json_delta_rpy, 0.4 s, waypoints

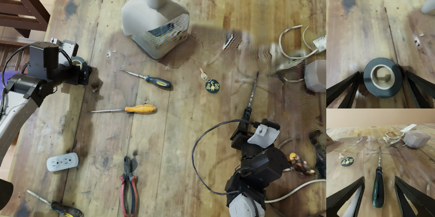R 513 -457 77, 86 -20 -47, -21 -98 4, 63. L 654 151 19, 59 -7 -81, -12 -99 0, 97. Camera 385 -163 744, 21 -1 -98, 11 -99 4

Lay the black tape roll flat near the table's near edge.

{"right": {"position": {"x": -0.2, "y": 0.0, "z": -0.3}, "rotation": {"roll": 0.1, "pitch": 0.1, "yaw": 0.0}, "grip": 0.65}, "left": {"position": {"x": -0.5, "y": -0.2, "z": -0.3}, "rotation": {"roll": 0.0, "pitch": 0.1, "yaw": 0.0}, "grip": 0.58}}
